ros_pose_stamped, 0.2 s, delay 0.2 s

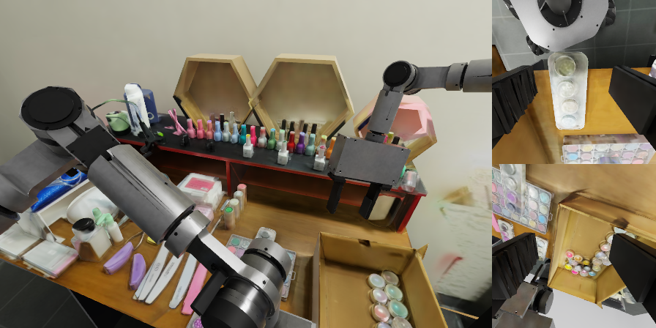R 520 -237 201, -25 20 -95, 0 -98 -21, 72. L 279 -21 60, 1 0 -100, 36 93 0, 71. Base. Camera 120 2 580, 84 0 -54, -1 -100 0
right_pose: {position: {x: 0.5196, y: -0.2367, z: 0.2014}, orientation: {x: -0.986, y: -0.011, z: 0.127, w: 0.104}}
right_gripper: {position: 0.0720}
left_pose: {position: {x: 0.2791, y: -0.0210, z: 0.0599}, orientation: {x: 0.181, y: 0.983, z: 0.001, w: 0.002}}
left_gripper: {position: 0.0714}
base: {forward: 0.0000, left: 0.0000, turn_left: 0.000}

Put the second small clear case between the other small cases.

right_pose: {position: {x: 0.5195, y: -0.2369, z: 0.2014}, orientation: {x: -0.987, y: -0.011, z: 0.126, w: 0.103}}
right_gripper: {position: 0.0719}
left_pose: {position: {x: 0.2848, y: -0.0223, z: 0.0652}, orientation: {x: 0.181, y: 0.983, z: 0.000, w: 0.004}}
left_gripper: {position: 0.0719}
base: {forward: 0.0000, left: 0.0001, turn_left: -0.001}
